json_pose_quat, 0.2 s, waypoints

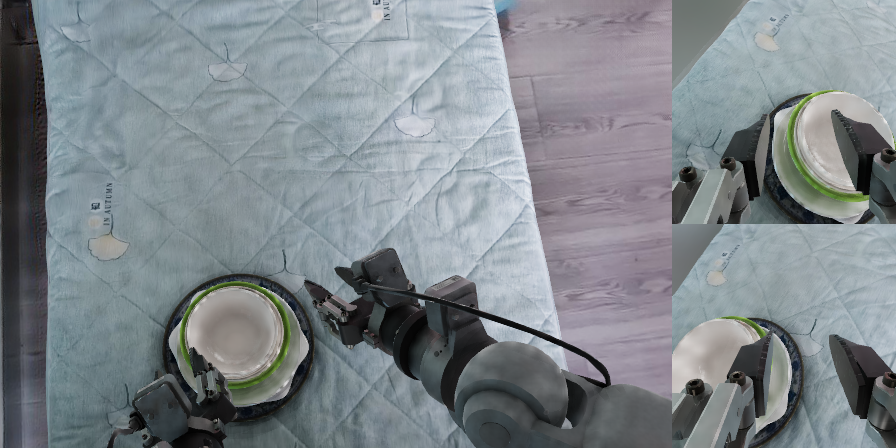R 486 6 148, 61 45 -65, 40 -88 -24, 39. L 410 170 150, 74 15 -65, 40 -89 25, 39. Camera 153 34 1208, 35 -4 -94, -12 -99 0
{"right": {"position": [0.486, 0.006, 0.148], "rotation": [0.194, -0.897, -0.143, -0.369], "gripper": 0.039}, "left": {"position": [0.410, 0.170, 0.150], "rotation": [0.026, 0.876, 0.238, 0.418], "gripper": 0.039}}

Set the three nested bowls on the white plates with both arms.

{"done": true}
